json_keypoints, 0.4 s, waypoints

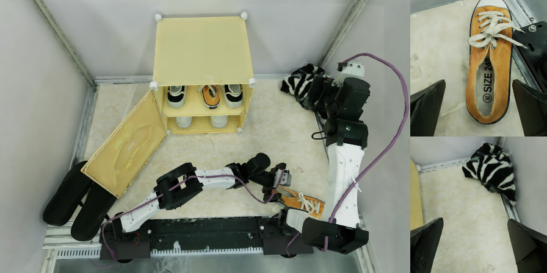R 359 -398 373, 90 -24 -37, -26 -96 -1, 85. L 132 -315 66, -31 -91 -28, -94 33 -2, 85. Camera -113 4 996, 47 -1 -88, -3 -100 0
{"right": {"points": [251.0, -369.3, 417.4, 372.7, -347.6, 373.9, 344.8, -449.3, 373.0]}, "left": {"points": [169.1, -206.4, 99.5, 82.2, -298.0, 64.8, 180.9, -332.8, 67.4]}}

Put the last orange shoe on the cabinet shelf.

{"right": {"points": [251.3, -369.3, 417.6, 373.0, -347.4, 374.0, 345.1, -449.4, 373.1]}, "left": {"points": [160.1, -221.6, 57.1, 62.9, -303.1, 23.6, 158.8, -347.8, 21.3]}}
